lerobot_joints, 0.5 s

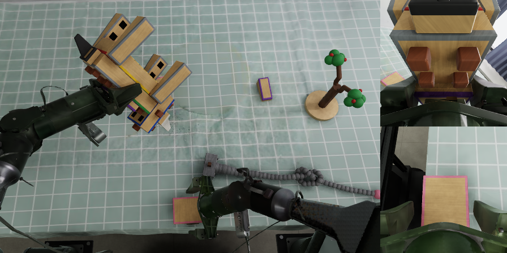R joints 56 86 -32 51 24 99, 108 -23 34, -3 49 -87, 100 3 -1, 92. L joints -2 78 -51 -90 53 -108, 340 109 269, 55 -80 -24, -59 -58 56, 63. Camera 3 -12 856, 38 -1 -93, -3 -100 0
{"right_j1.pos": 55.8, "right_j2.pos": 85.8, "right_j3.pos": -31.7, "right_j4.pos": 50.5, "right_j5.pos": 23.9, "right_j6.pos": 99.4, "right_grip.pos": 92, "left_j1.pos": -2.4, "left_j2.pos": 77.7, "left_j3.pos": -50.7, "left_j4.pos": -90.3, "left_j5.pos": 52.7, "left_j6.pos": -108.3, "left_grip.pos": 63}

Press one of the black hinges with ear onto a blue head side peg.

{"right_j1.pos": 55.8, "right_j2.pos": 85.8, "right_j3.pos": -31.3, "right_j4.pos": 51.2, "right_j5.pos": 22.8, "right_j6.pos": 99.1, "right_grip.pos": 92, "left_j1.pos": -2.4, "left_j2.pos": 77.7, "left_j3.pos": -50.7, "left_j4.pos": -90.3, "left_j5.pos": 52.7, "left_j6.pos": -108.3, "left_grip.pos": 22}
